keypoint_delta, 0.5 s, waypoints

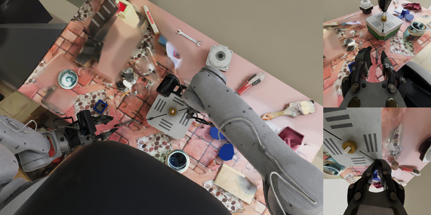R 109 1000 161, 0 100 0, 56 0 83, 7. L -156 999 96, 87 34 35, 37 0 -93, 23. Camera 1078, 0 99 15, 100 0 0

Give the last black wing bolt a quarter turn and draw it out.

R500501499514500503485500499 L500500500502500496498500504
